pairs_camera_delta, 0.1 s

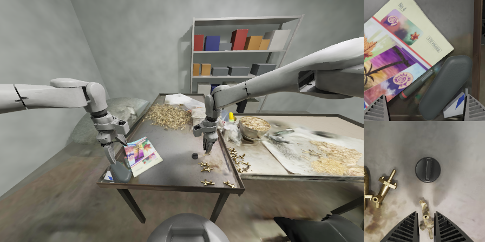R 156 189 674, 1 84 55, -23 -53 81, 23. L -336 174 570, 2 84 54, -5 54 -84, 110. Base. Camera 573, -1 -84 -54

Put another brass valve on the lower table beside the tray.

R: position x=-1 y=+9 z=+4 rotation rx=-0.2 ry=+0.0 rz=+0.1 grip=+1 | L: position x=+0 y=+0 z=+0 rotation rx=+0.0 ry=+0.0 rz=+0.0 grip=-1 | base forward=+0 left=+0 turn_left=+0.0
